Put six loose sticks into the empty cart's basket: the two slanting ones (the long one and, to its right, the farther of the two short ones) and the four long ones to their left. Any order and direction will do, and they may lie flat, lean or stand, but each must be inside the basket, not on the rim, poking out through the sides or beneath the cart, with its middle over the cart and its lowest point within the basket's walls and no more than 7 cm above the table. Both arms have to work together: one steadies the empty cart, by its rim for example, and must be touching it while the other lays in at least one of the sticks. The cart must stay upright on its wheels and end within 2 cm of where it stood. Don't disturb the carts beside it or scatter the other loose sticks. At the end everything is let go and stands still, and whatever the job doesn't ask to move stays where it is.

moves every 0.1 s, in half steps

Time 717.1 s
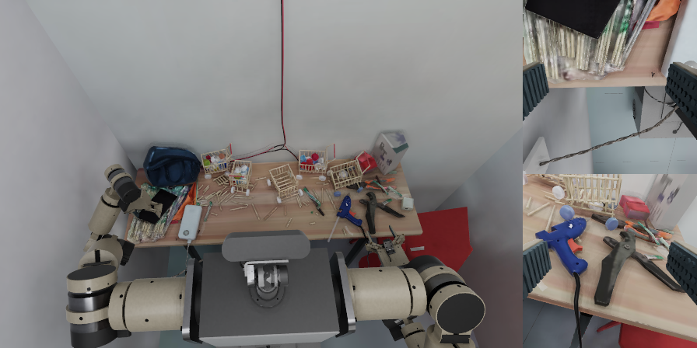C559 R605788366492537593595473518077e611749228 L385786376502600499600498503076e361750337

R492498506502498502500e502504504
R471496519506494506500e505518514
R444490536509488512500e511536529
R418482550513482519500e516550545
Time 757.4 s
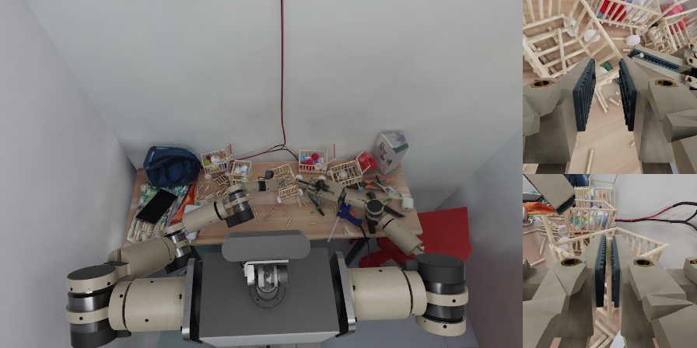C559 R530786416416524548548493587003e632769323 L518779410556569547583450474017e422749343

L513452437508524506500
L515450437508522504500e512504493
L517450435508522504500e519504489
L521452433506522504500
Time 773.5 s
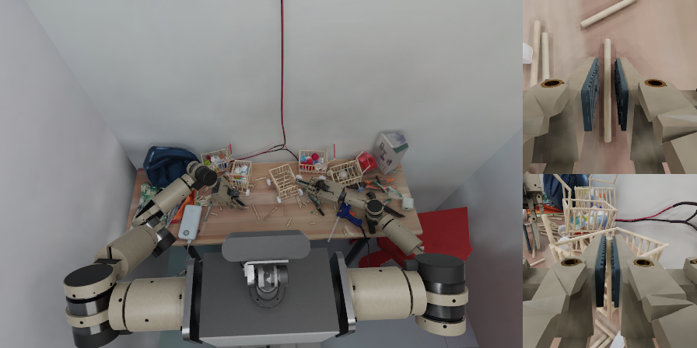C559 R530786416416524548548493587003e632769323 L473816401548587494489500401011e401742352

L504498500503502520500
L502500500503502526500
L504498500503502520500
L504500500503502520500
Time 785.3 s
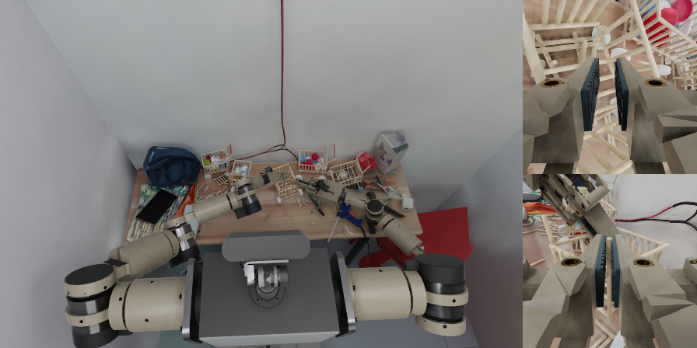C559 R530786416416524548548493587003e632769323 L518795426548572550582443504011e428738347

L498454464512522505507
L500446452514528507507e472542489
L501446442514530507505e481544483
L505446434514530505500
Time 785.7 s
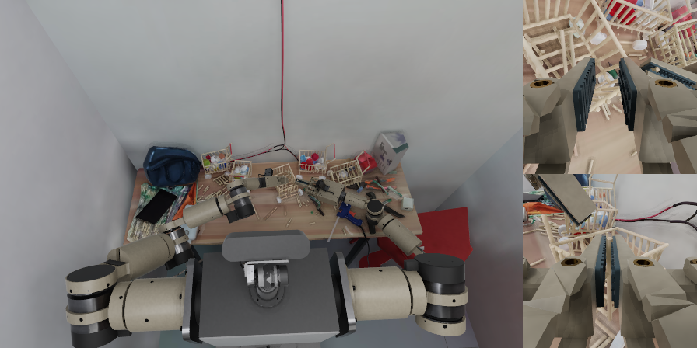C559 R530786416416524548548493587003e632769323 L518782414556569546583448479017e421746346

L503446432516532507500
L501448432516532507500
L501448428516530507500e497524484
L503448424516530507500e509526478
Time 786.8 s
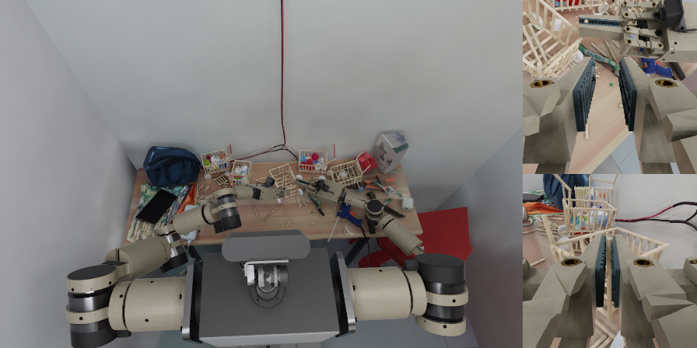C559 R530786416416524548548493587003e632769323 L518769395564567538575458449017e417750344

L492516504502506506500e496500502
L486522507502508508500e490502502
L480532509502510510500e488504501
L475536511504514510500e484506501
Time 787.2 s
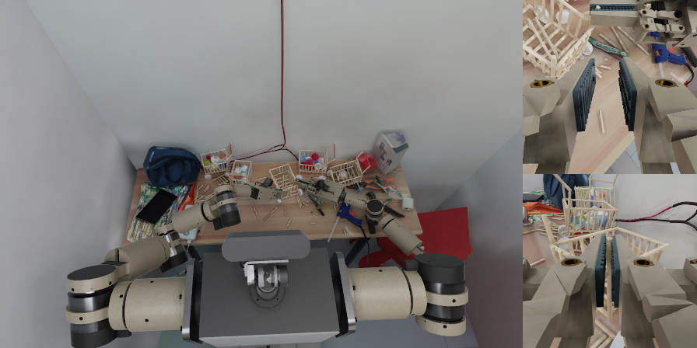C559 R530786416416524548548493587003e632769323 L515775397562571535573464442017e415750345

L471542511504516510500e480506501
L467546511503518512500e480506501
L463548512503520512500e480504503
L461548512504520510500e476504503
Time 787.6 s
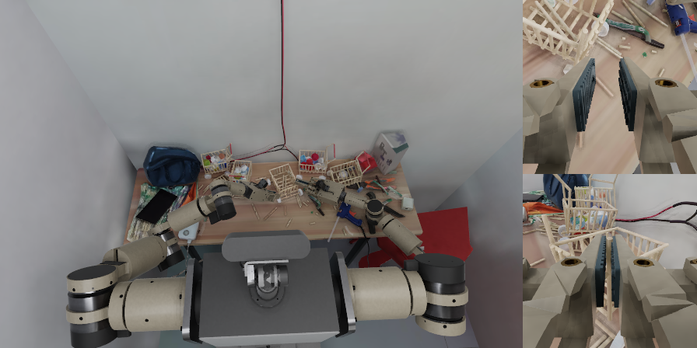C559 R530786416416524548548493587003e632769323 L508785399560575528567472431017e411751345

L459548512504522510500e476504503
L457548512504524510500e476504501
L455546512506524508500e474504501
L455544512506524504500e472506501
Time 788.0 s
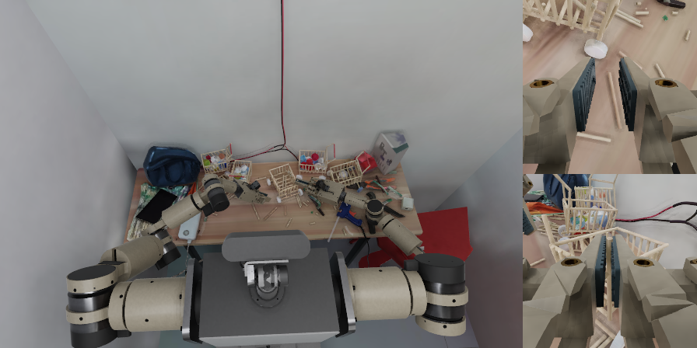C559 R530786416416524548548493587003e632769323 L499795401560578519554479418017e405752345

L453542512504522502500e472506501
L454540510506522502500e472504501
L456536510508522500500e472502501
L455532512508522498500e474502501
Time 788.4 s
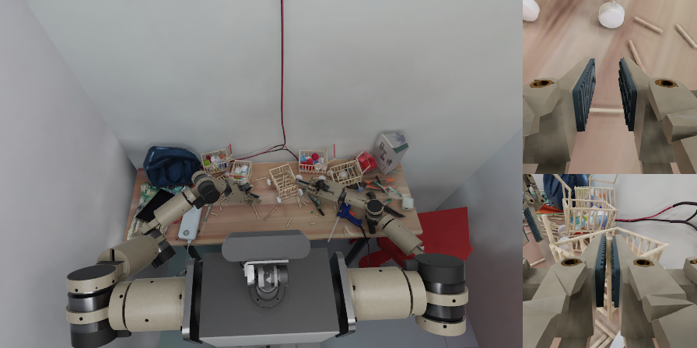C559 R530786416416524548548493587003e632769323 L489803403562577512538484409017e399753345

L455528512508520498500e476500499
L459522512508518496500e476500499
L461520512508516494500e476500499
L461516514510516494500e478500499
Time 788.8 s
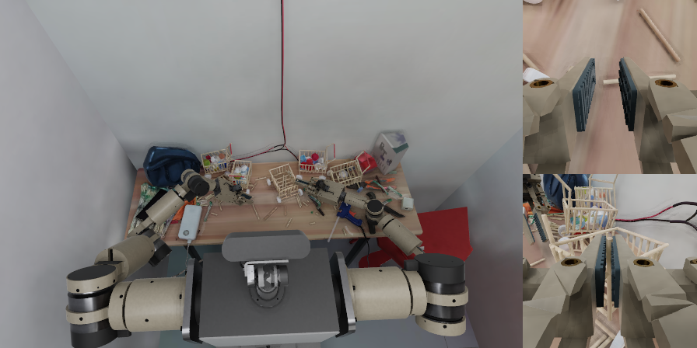C559 R530786416416524548548493587003e632769323 L481808405566575508524489404017e394753345

L465512514510514494500e480500499
L469510513508510494500e480500499
L469508513508510494500e480500497
L473506511510508496500e484500497
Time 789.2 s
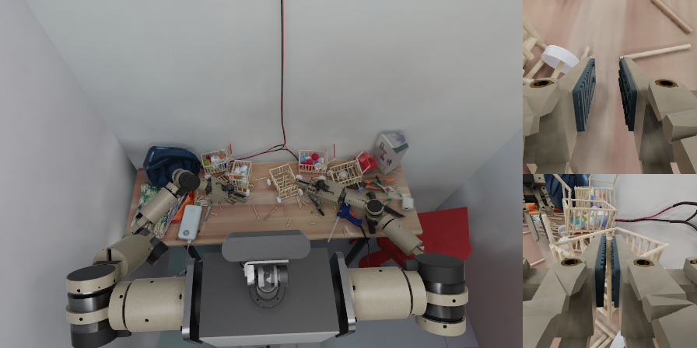C559 R530786416416524548548493587003e632769323 L475810408570571508515496401017e390753345

L479504511508506496500e484502497
L484504507506506496500e490500500
L488502507504502496500e492500498
L492502504e494502498
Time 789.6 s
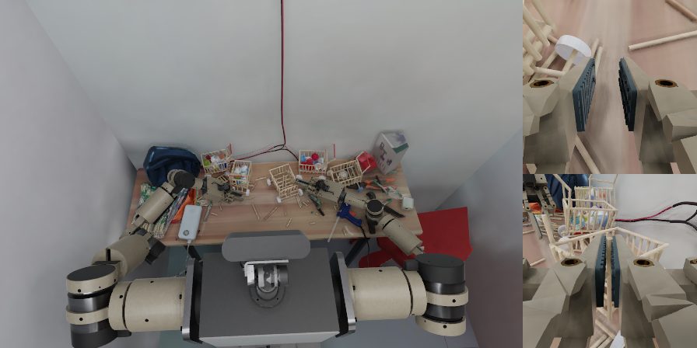C559 R530786416416524548548493587003e632769323 L472810410572569508512499401017e388753344

L496500500e498500500
L498500500
hold
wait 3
L504506506502502502500
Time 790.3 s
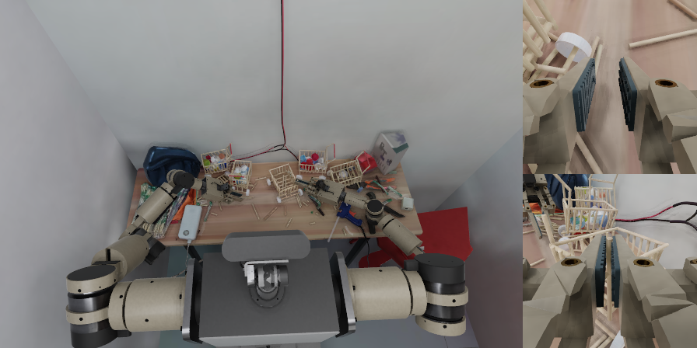C559 R530786416416524548548493587003e632769323 L471811410572569508512499401017e388753345

L508512510
L510514508
L506516506
L502512504
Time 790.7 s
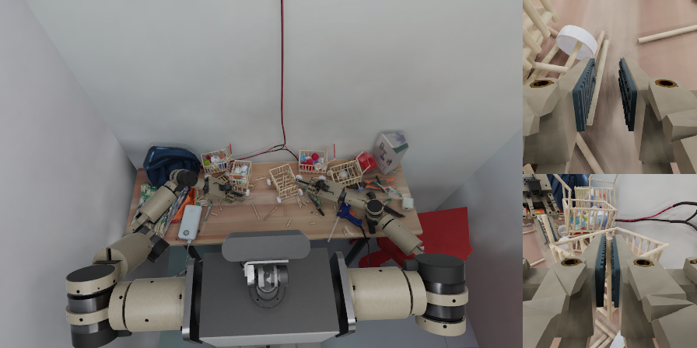C559 R530786416416524548548493587003e632769323 L472814411571570508512500401017e391752346

L502508502
L502506500
hold
L500500494
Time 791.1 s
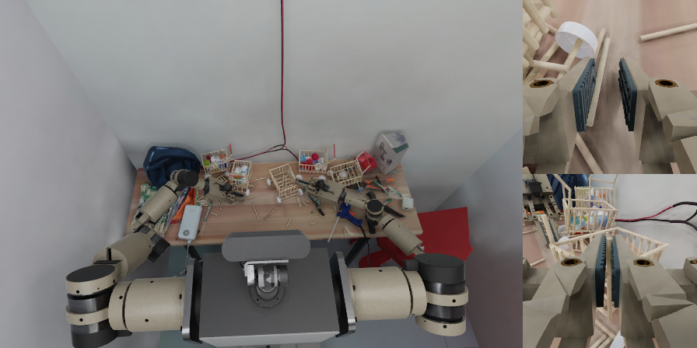C559 R530786416416524548548493587003e632769323 L473815411571569509512500401017e391752346

L501500486
L501502484
L501502484
L500502490
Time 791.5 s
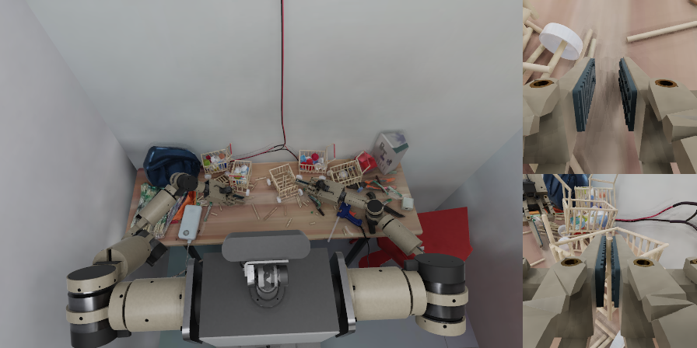C559 R530786416416524548548493587003e632769323 L473815409571569509512500401017e389755344

L500502490
L502500490
L500502490
L500500494
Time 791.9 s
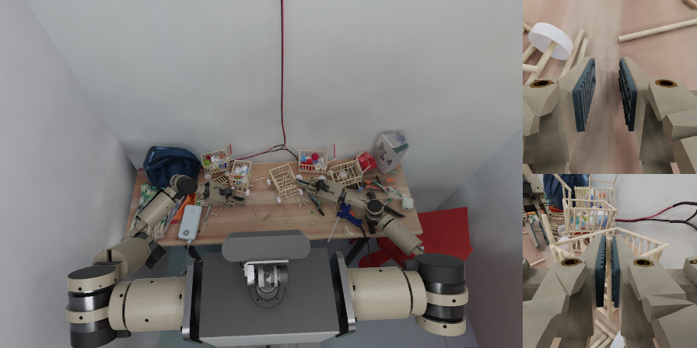C559 R530786416416524548548493587003e632769323 L473815407571569509512500401017e388756342

hold
L500492500
L500484500
L496486502500508510500
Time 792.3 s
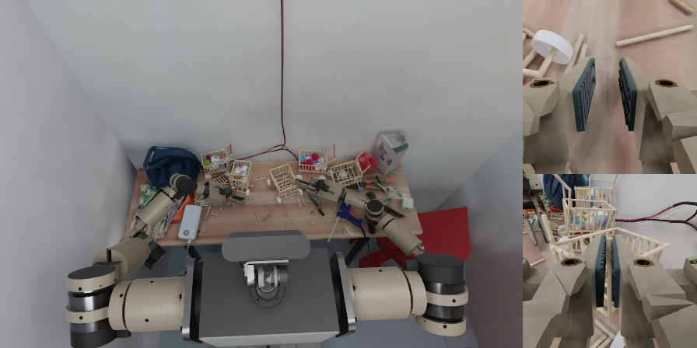C559 R530786416416524548548493587003e632769323 L473813406570571507510500401017e388755343

L494490504499518516500
L500490508499516512500
L502494508500508506500
L502496504500506506500
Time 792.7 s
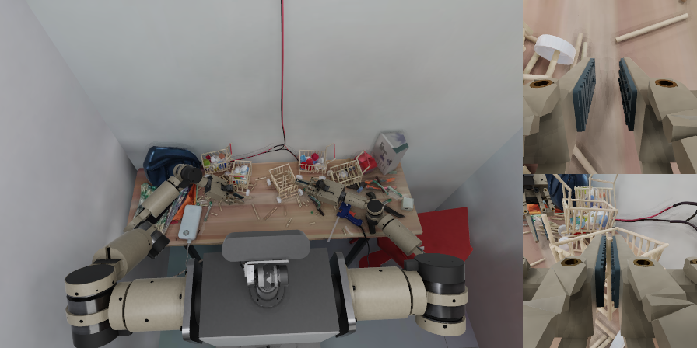C559 R530786416416524548548493587003e632769323 L473812407565576500501500400017e393747349

L502498504500508506500
L504496504500508506500
L502496504500506506500
hold
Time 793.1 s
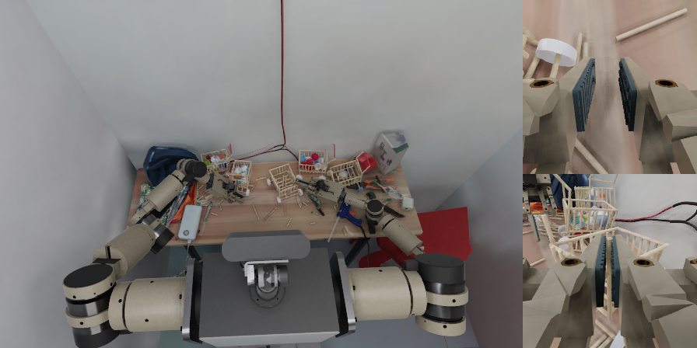C559 R530786416416524548548493587003e632769323 L473811408562579497496500400017e397742352

hold
hold
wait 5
L500502504500494496500
L500504508500490492500
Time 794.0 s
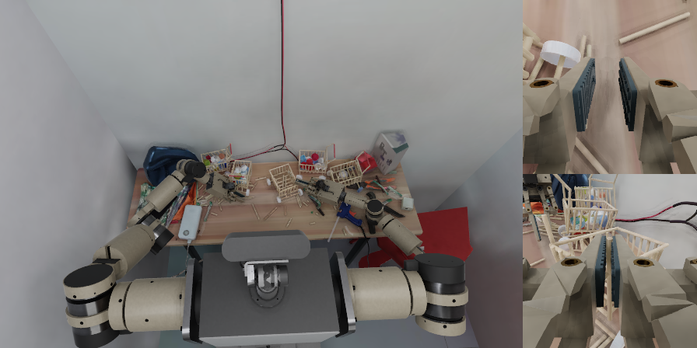C559 R530786416416524548548493587003e632769323 L473811409563577499498500400017e396743352

L498506508500490492500
L498502504500494496500
L498504502500494498500
L500506506500492496500
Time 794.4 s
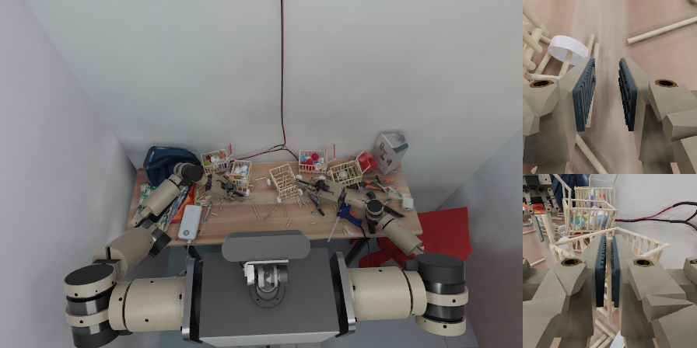C559 R530786416416524548548493587003e632769323 L473812410566575503504500400017e394747350

L498506504500492494500
L498504504500492494500
L498504504500494496500
L498504502
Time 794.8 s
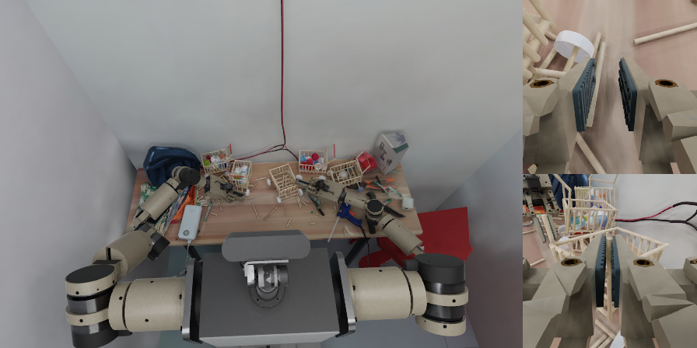C559 R530786416416524548548493587003e632769323 L473813411568573506509500400017e392750348

L500506500498498498500
L500506502500496498500
L500504502
L498506500500498498500
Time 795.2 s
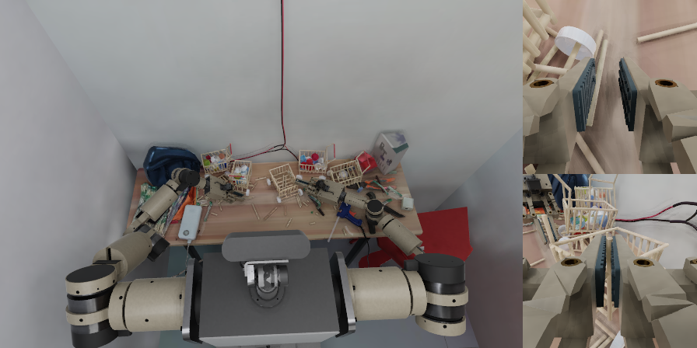C559 R530786416416524548548493587003e632769323 L473814411569572508511500401017e391751347

L500504502498496498500
hold
L500504500
L498506500
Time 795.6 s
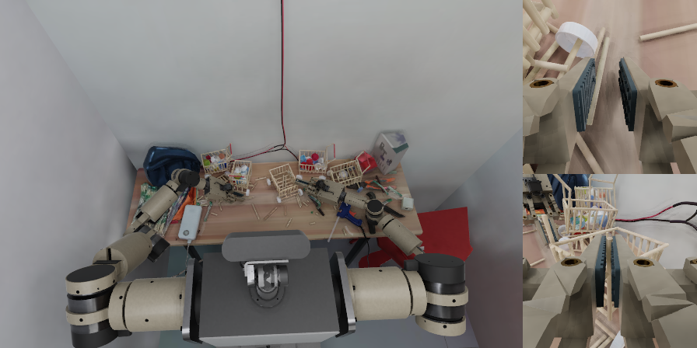C559 R530786416416524548548493587003e632769323 L472815412569572508512499401017e391751346

L500506500
hold
L500502500
hold
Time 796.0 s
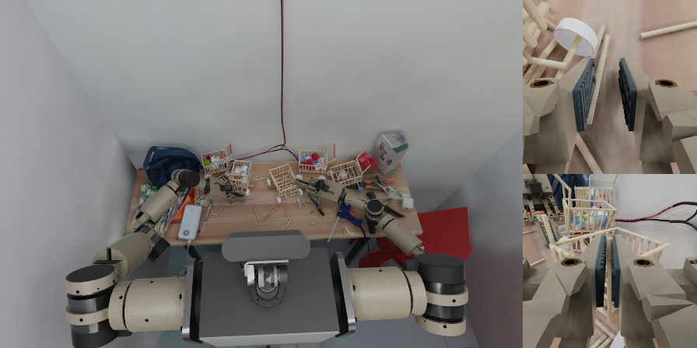C559 R530786416416524548548493587003e632769323 L472815412569571508512499401017e392751346

hold
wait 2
L500500494
L501500486
L501502484
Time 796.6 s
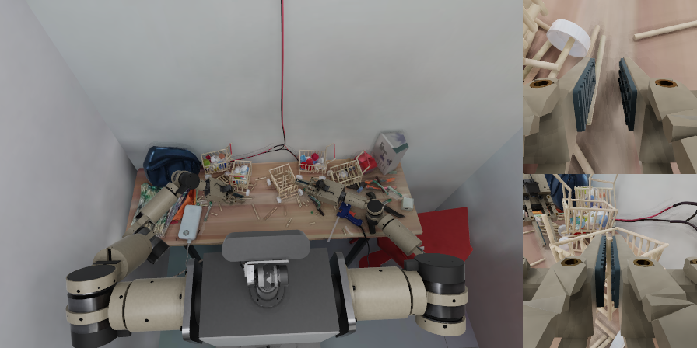C559 R530786416416524548548493587003e632769323 L473815410570571508512500401017e391753345

L501502486
L500502492
L500502492
L501500488
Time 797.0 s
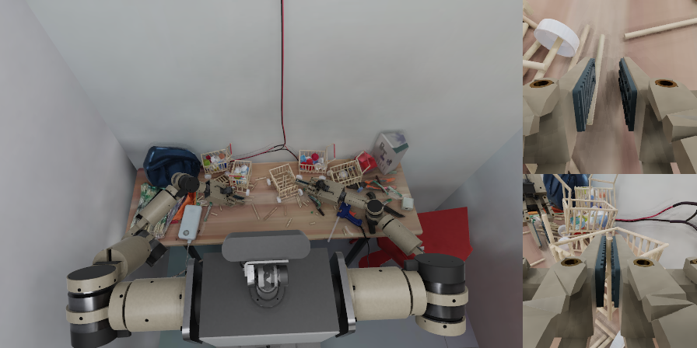C559 R530786416416524548548493587003e632769323 L473815408570571508512500401017e389755344

L500502490
L500500496
L500496498
L500488500
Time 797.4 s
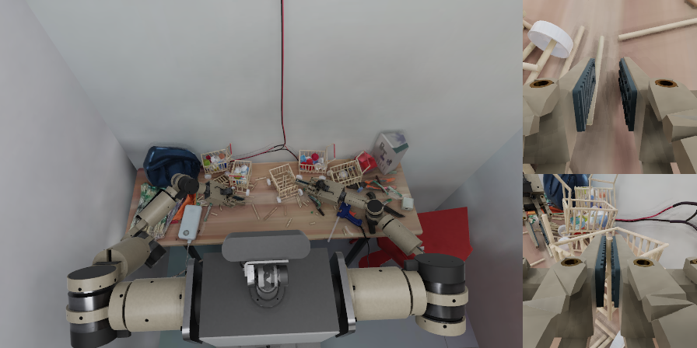C559 R530786416416524548548493587003e632769323 L473814407570571508512499401017e389755343

L500484500
L498486502502510506500
L494490504501520512500
L498492508500516510500
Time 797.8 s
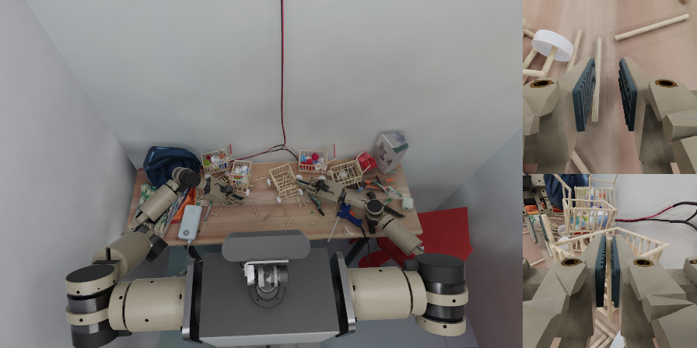C559 R530786416416524548548493587003e632769323 L472812407566575502504500400017e391750347

L502494506500508506500
L504496504500508506500
L502498504500508506500
L504496504500508504500
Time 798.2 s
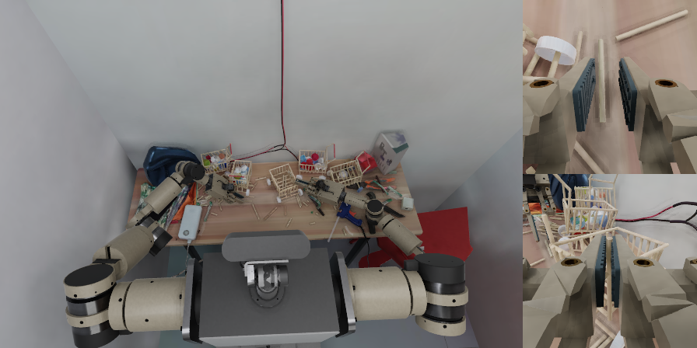C559 R530786416416524548548493587003e632769323 L473812408563578498497500400017e395744351

L502498504500506504500
L502496502
hold
hold
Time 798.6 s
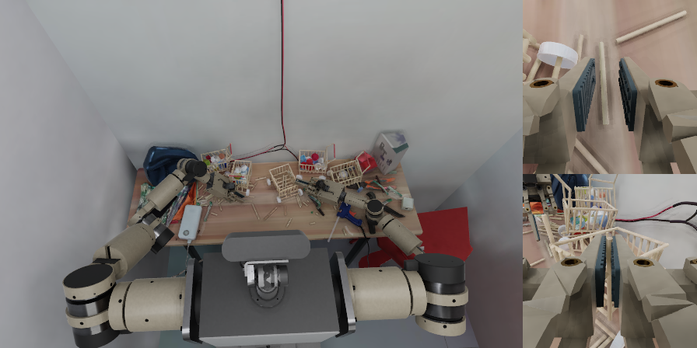C559 R530786416416524548548493587003e632769323 L473811408562579497496500400017e397741352

hold
L504508500500496502500
L510514500500490506500
L508518500500492506500
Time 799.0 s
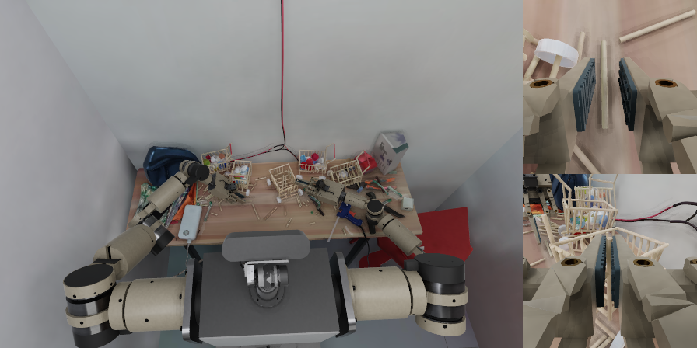C559 R530786416416524548548493587003e632769323 L474813408559580500500500400017e398743352

L504518498502496504500
L502512498
L500510498
L500506500
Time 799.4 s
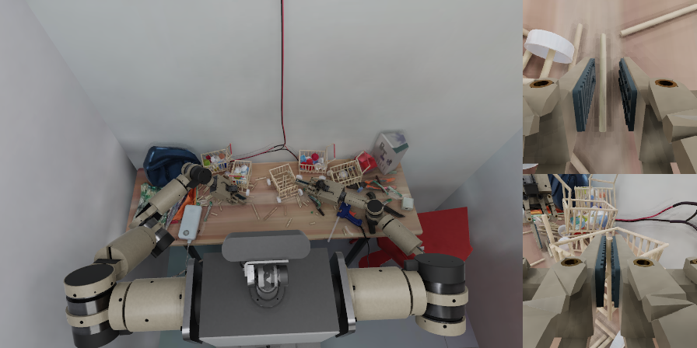C559 R530786416416524548548493587003e632769323 L474816408558581501502500400017e398744351

hold
L502500500500500500495
L502500500500500500495
L500500500500500500494
